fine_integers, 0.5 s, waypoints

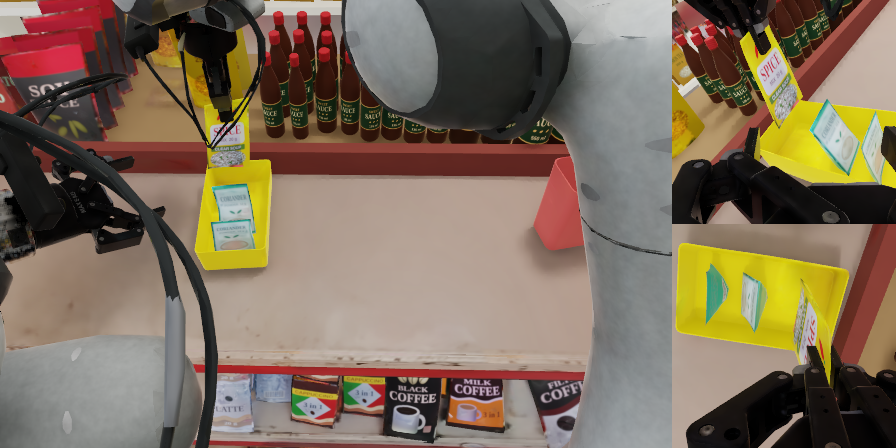R 529 204 200, -4 1 -100, 97 23 -4, 8. L 390 297 179, 67 -67 -31, -74 -58 -34, 88. Camera -106 3 716, 62 3 -78, 3 -100 -2
52929,20445,20036,-19285,-24339,341,753,39049,29706,17872,19812,-12844,16698,8760

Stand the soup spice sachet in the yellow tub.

53219,20320,14985,-19152,-24542,513,0,39074,29713,17847,19816,-12861,16703,8756
